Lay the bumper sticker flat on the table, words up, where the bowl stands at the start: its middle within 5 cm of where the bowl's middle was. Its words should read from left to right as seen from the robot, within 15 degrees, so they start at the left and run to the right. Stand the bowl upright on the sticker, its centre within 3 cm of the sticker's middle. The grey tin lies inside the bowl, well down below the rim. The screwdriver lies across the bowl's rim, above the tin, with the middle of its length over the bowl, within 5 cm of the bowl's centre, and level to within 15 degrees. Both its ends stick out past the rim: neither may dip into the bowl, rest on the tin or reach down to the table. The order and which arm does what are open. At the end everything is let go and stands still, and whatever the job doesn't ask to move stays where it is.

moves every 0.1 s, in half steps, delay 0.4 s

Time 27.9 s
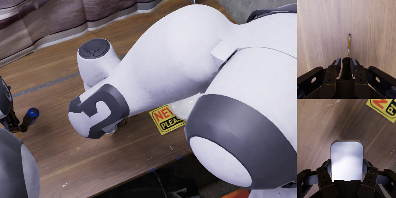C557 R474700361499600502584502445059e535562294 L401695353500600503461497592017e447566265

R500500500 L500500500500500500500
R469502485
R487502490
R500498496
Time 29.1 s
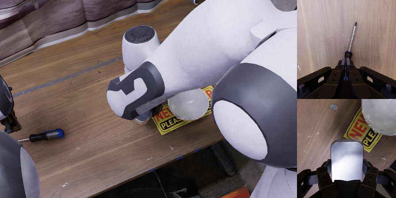C557 R497701371501600501584500446059e542560297 L402695351500600501461499592002e448566264

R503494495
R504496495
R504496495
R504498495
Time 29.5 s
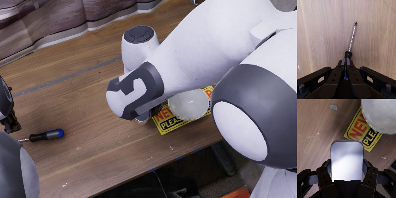C557 R497700370501600501583500445059e542560296 L402695351500600502460499592002e448566264

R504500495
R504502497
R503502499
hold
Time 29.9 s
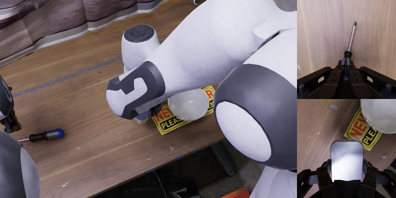C557 R497700370501600501583500444059e543560296 L402695352500600502461498592002e448566264

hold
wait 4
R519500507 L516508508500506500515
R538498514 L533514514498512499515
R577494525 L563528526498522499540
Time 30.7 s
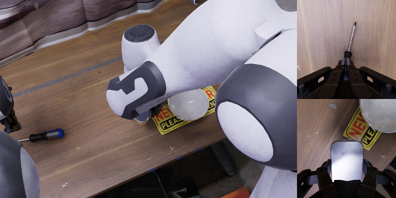C557 R497700370501600500583499445059e543560296 L402695352500600502461498592002e448566264

R606490537 L589544536497532501540
R633486546 L587568537497530501540
R648484548 L572586534497524501536
R640484545498498504490 L540586523497514501527
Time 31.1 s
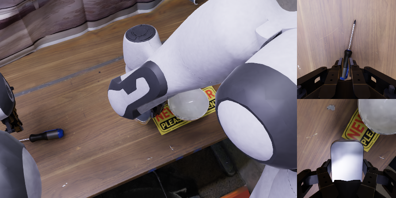C557 R499700370502600500583499444059e544560296 L404695352500600502464498593017e448566265

R627484540 L513576515497506501518
R595488529498496504490 L498550510497502501509
R568490521498494504490 L494526508
R534494512 L496508509
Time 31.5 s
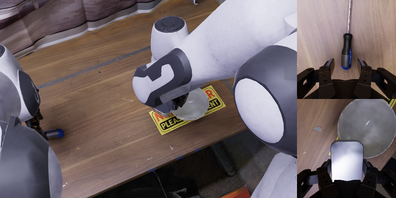C557 R519699377503600500582498443059e550559297 L417703357501600501477499597051e452569269

R514496504 L499500511
L501500507
L502500505
L503502504
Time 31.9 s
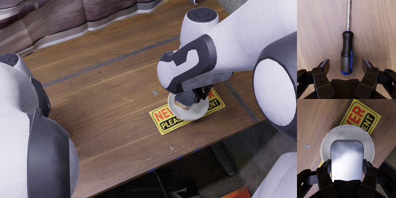C557 R534697382501600500582499443059e555558297 L418711357499600499479500598065e454573275

hold
hold
hold
hold
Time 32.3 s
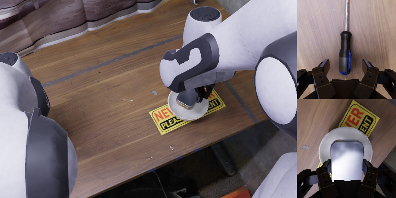C557 R535697382501600499583499444059e556558297 L418710358500600500479500598065e454573275

hold
hold
hold
hold
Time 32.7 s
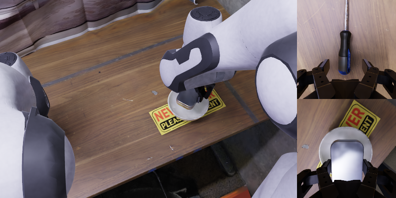C557 R535697382501600499584499446059e556558297 L418711358500600500479500598065e453573275

hold
hold
hold
hold
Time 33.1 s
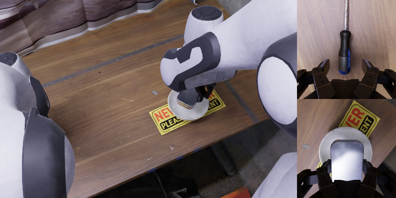C557 R535697382501600499584499445059e556558297 L418711358500600500479500598065e453573275

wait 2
R499520506 L499514502500506500500
R499540511 L498528504500510500500
R500570513 L498544504500510500495
R505596518503500495490 L499556506502506501495
R510598520504500491490 L498560508502502501495
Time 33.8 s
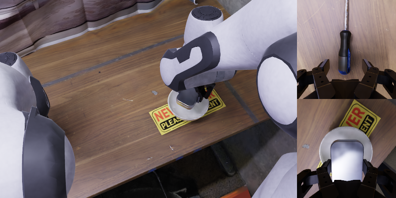C557 R535697382500600499584500445059e556558297 L418711358500600500479500598065e453574276

R514592522505498489490 L497560512
R514574522505498489490 L495542511
R512558521506498492490 L494526513
R510538520505500494490 L494510513506500501460
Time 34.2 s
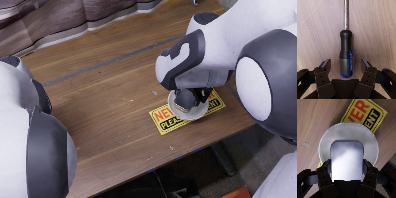C557 R533703381496600497583502444059e550560301 L418716357501600498483502599060e453576278

R509524518507500494490 L496502514506500501460
R508514515506500496514 L497500512506500501460
R507510514506498496511 L498500510506500501460
R506508512506498496511 L499502506506500501464
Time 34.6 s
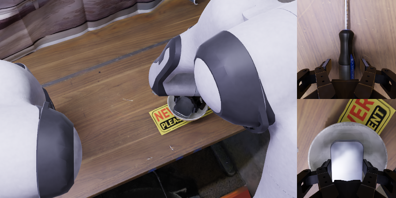C557 R534713382499600497583499445059e541564308 L418722357501600497483503599056e453580282

R507508512504498495505 L498502504504500502469
R506482510 L500482500502500501469
R506456507 L500462496500500500469
R522410510 L500418496
